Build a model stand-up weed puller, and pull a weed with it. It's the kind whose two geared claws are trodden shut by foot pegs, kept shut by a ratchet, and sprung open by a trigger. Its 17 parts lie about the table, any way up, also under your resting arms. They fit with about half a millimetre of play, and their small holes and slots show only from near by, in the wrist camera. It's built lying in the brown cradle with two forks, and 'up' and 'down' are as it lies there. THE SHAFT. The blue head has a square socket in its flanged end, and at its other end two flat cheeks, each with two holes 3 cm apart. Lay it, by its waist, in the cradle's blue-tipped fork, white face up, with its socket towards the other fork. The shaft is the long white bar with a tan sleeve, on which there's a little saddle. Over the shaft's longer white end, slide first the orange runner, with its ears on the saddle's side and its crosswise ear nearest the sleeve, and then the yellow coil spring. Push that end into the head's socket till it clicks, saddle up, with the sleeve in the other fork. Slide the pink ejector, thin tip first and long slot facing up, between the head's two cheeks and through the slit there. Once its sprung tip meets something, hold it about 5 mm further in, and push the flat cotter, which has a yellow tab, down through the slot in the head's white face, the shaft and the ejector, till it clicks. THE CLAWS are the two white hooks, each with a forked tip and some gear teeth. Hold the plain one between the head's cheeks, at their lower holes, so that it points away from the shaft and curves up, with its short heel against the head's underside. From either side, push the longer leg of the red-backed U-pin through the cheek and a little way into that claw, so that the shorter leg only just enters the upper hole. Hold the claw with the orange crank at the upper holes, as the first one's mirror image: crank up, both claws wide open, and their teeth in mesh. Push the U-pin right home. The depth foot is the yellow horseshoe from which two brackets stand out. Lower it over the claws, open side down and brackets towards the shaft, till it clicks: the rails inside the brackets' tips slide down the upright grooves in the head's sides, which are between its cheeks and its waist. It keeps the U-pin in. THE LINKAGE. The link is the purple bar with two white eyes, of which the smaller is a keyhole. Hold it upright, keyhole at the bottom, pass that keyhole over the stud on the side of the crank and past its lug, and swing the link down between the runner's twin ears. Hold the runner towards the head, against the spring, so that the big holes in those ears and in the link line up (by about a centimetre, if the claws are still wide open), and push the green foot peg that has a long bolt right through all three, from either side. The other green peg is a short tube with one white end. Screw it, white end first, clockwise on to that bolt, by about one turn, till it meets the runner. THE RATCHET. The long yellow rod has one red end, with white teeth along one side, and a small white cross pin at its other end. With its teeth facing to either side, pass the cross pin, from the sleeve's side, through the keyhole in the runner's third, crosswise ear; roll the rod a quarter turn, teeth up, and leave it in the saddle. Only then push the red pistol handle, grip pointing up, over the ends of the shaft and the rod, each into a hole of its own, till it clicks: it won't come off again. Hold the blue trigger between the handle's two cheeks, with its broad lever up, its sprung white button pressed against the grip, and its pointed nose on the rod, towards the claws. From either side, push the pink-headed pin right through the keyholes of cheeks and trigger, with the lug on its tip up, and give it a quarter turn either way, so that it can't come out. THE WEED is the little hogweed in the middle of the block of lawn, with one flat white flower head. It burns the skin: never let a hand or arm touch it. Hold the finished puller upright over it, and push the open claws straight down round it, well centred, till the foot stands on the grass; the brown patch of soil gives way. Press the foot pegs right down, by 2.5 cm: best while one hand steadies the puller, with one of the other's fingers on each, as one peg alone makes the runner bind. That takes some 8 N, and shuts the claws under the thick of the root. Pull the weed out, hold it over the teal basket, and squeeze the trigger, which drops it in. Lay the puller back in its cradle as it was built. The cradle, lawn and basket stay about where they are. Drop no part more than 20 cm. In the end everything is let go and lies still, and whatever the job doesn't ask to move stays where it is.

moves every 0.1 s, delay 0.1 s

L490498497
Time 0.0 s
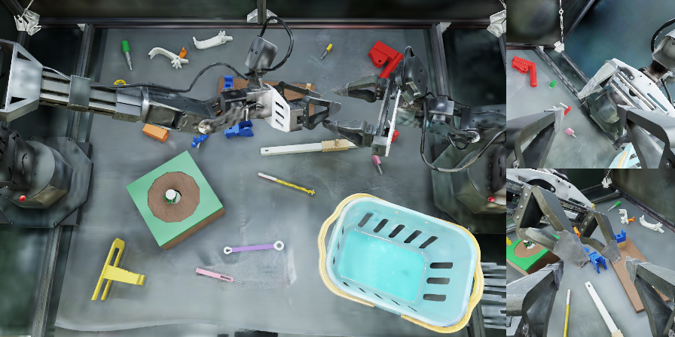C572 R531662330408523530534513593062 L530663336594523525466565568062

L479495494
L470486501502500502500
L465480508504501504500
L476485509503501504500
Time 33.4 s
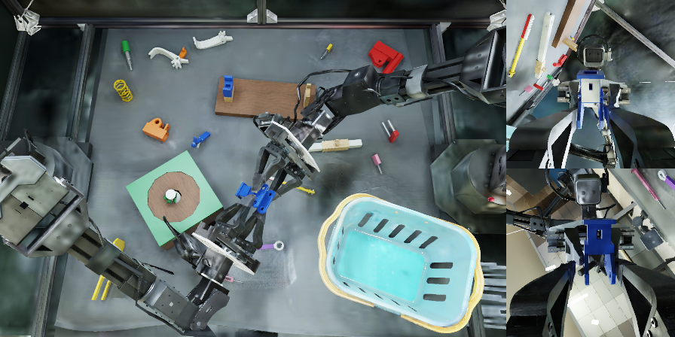C572 R499681297438518424550584479037 L497684294547501588549583473028

R518497521
R520497534504500504500
R518500542507501507500
R509502538511501511500
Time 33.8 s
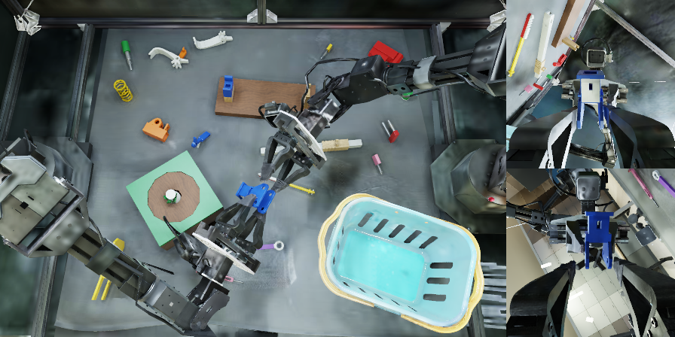C572 R503679304438519424548586483037 L497683294547501588549583473028

R501505531513500514500
R495506526515499515500 L497502506497494496490
R492509525515499514500 L494502513494488491490
R492510528515500513500 L493501519492484488490
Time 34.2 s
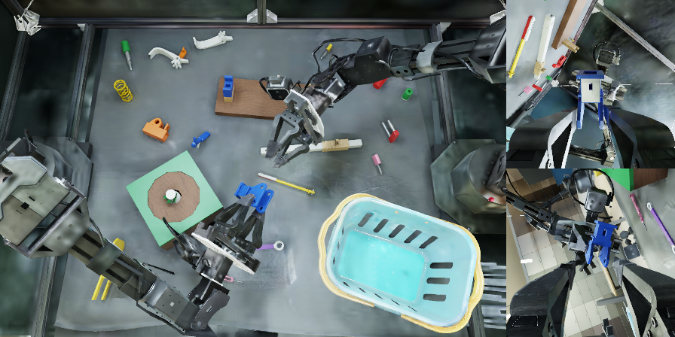C572 R503678314435520426531595499037 L496684294545501590552581473028

R492511529515501513500 L493501523491483487490
R493511531516501513500 L493501523491482487490
R493511531516500513500 L493500522491482486490
R494511531516500513500 L493501521491482486490
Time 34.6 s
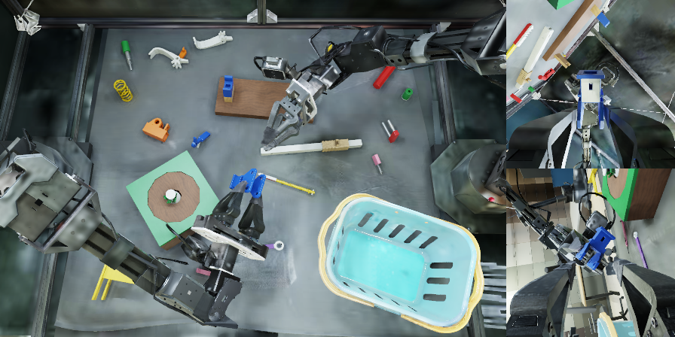C572 R501679323432522430513597519037 L493685301527505596568570477028

R494511531516500513500 L493501521491483486490
R495511531516500513500 L493501522491483486490
R496511531516500512500 L493501522490483486490
R497511532516500512525 L493500521490482486490
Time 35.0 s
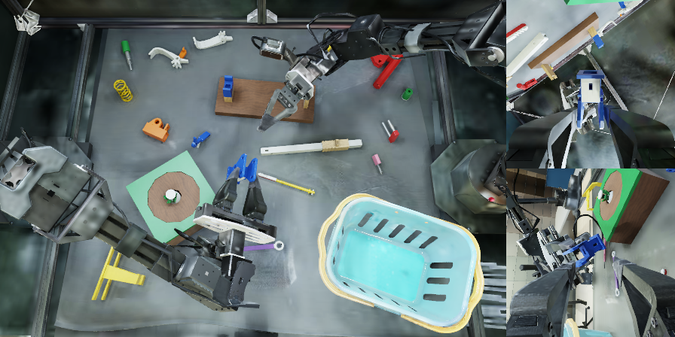C572 R499680332429524434495592539037 L491686307508513599582555486028

R497511532516500512525 L494500521490482486490
R498512532517500511514 L494500521491482486490
R498512532517500511500 L493499520491483485490
R499511530515499510500 L494499518491484486490
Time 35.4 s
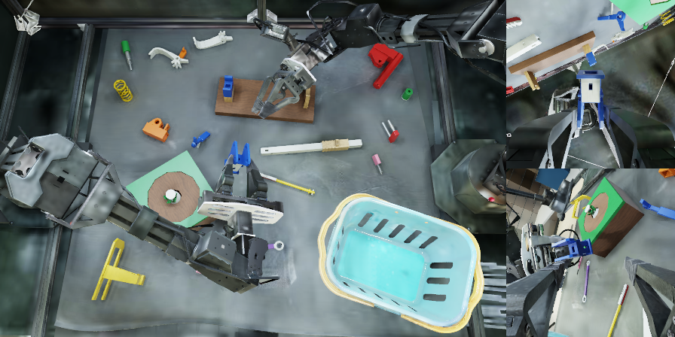C572 R498682341425526439480579558061 L488688314490523597591541499028

R500510527513499509500 L495497516492486487490
R501509523511500507500 L497494513493488488490
R501508516506500504500 L499492508495493492490
R501508513505500503500 L500492507495494493490
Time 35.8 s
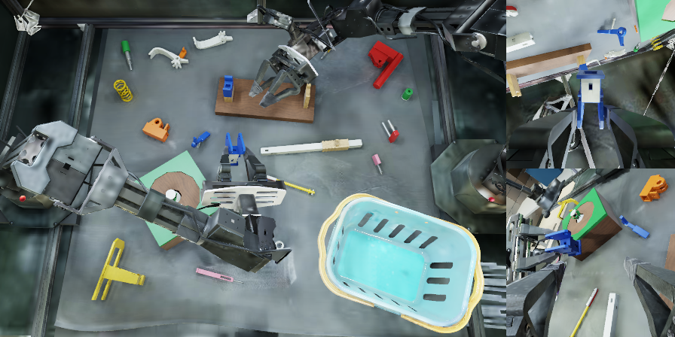C572 R498683348423528442471566570061 L487689319479532592594531511028

R501508512504500503500 L500492506496494492490
R502507514504501503500 L500493507496494492490
R502507514504501502500 L500492507496494492490
R502507514505501502500 L500492507496494492490
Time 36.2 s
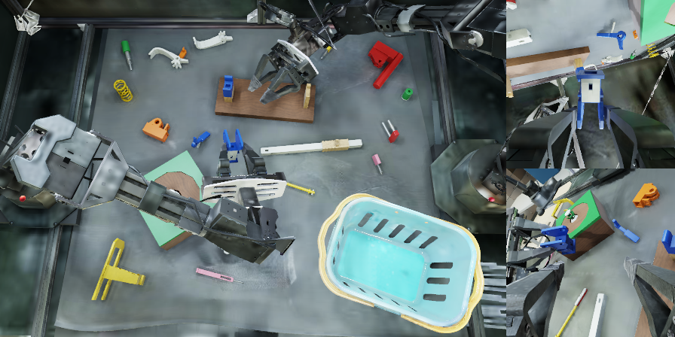C572 R498684351423528443468560573061 L486689321475536590595527516028

R501507513505500502500 L501492507496494492490
R501507511503500502500 L502492506496495492490
R502507508 L502492503497497494490
R502506506 L503492502498499495490
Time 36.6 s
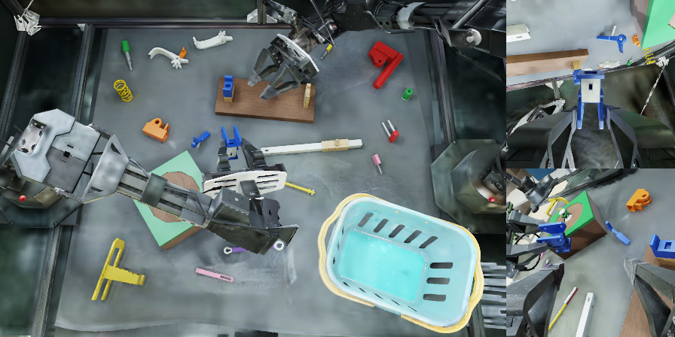C572 R498684353422529444465554577061 L485689323472539587595524520028

R502505505 L503492501499499495490
R502505505 L503492501499499496490
R502505505 L502492501499499497490
R502505505 L502492501499499497490
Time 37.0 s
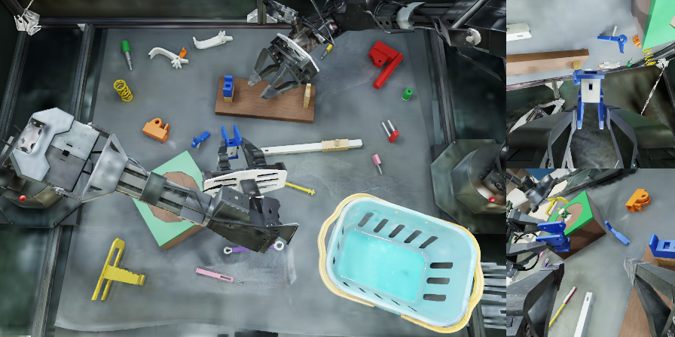C572 R498684353422528444465554577061 L485689323472540587595523520028

R502505505 L503492501499499496490
R502505505 L503493501499499496490
R501503503 L503492501499499496490
R501502502 L503492501499499496490
L503492501499499496490
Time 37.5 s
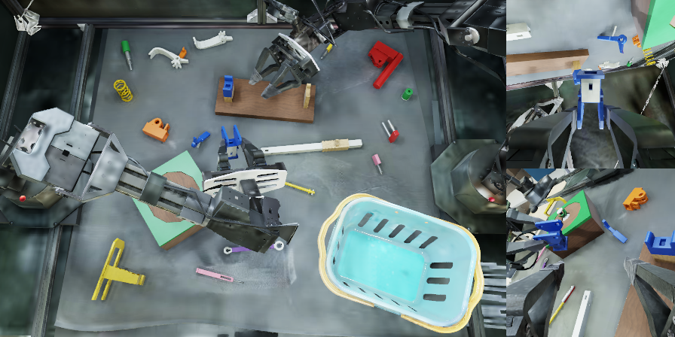C572 R498685354422528445466554577061 L485689323472540587595523521028

L503492501499499496490
L503492501499499496490
L503492501499499496490
L502493501499499497490
L501496501
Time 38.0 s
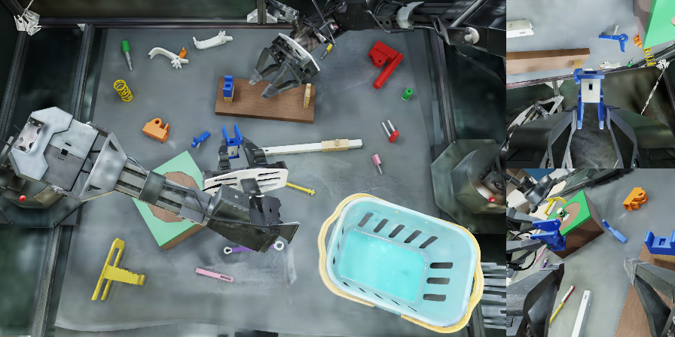C572 R498685354422528445466554577061 L486688323472541587596521521028

hold
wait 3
R500502510507500504500 L497500507496494495490
R500504521514499508500 L495502513494489490490
R502506529518499510500 L493502519492485487490
